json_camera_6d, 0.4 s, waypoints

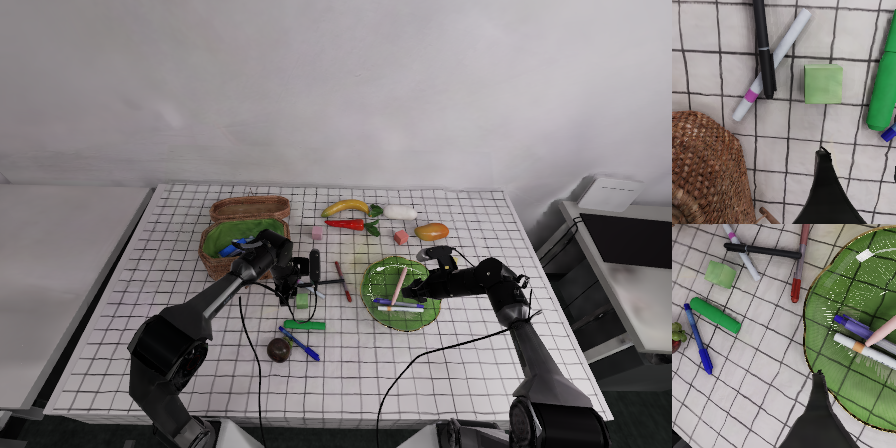R 193 164 777, -53 29 80, 82 -8 57, 44. L -122 171 833, 3 56 83, 5 83 -56, 39. Camera 894, 3 -63 -78
{"right": {"position": [0.193, 0.164, 0.777], "rotation": [-0.227, -0.955, 0.192, 0.820, -0.081, 0.566], "gripper": 0.044}, "left": {"position": [-0.122, 0.171, 0.833], "rotation": [0.998, -0.055, 0.003, 0.047, 0.827, -0.560], "gripper": 0.039}}

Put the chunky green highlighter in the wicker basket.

{"right": {"position": [0.193, 0.164, 0.777], "rotation": [-0.227, -0.955, 0.191, 0.820, -0.082, 0.566], "gripper": 0.045}, "left": {"position": [-0.081, 0.235, 0.833], "rotation": [0.999, 0.048, -0.007, -0.042, 0.765, -0.642], "gripper": 0.040}}
